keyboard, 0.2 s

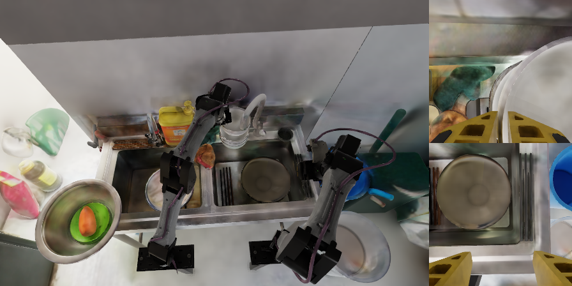R 323 753 349, -3 91 41, 100 1 5, 50. L 9 787 611, 14 87 48, 99 -17 2, 7. Camera 1140, -2 85 53, 100 2 0

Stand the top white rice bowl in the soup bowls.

L> a11 r10 s18 i2 j1 x7
